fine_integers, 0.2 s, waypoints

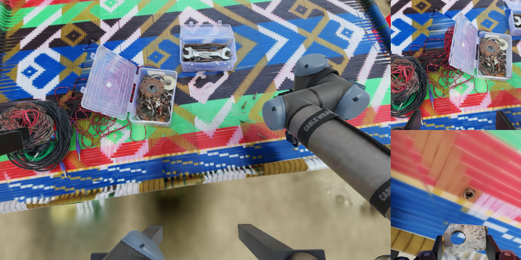R 450 -348 43, -45 -28 -85, 57 -82 -4, 53. L 372 373 423, 48 2 -88, 0 -100 -2, 88. Camera 277 49 743, 29 -1 -96, -1 -100 1
45010,-34800,4309,27624,8903,-8045,5288,37242,37305,42294,-30213,22,-7646,8759

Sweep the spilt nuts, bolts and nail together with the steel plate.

45051,-34698,3417,27618,8922,-8051,3520,37242,37306,42293,-30213,22,-7646,8760
